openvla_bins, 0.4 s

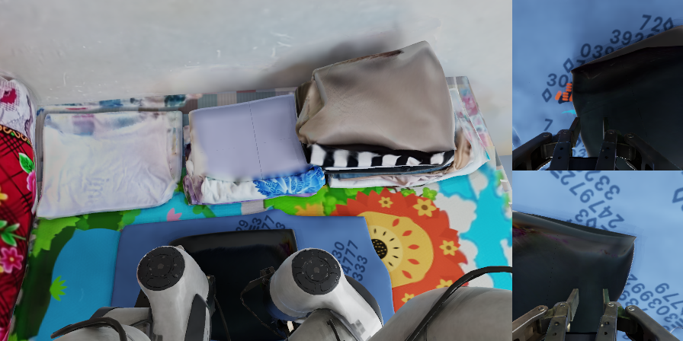R 33 286 1016, -14 42 90, 37 86 -35, 37. L -101 302 1012, 10 45 89, 24 -87 42, 35. Camera 1106, 0 -51 -86

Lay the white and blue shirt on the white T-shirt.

128 129 128 128 127 127 106 128 127 128 128 128 127 105
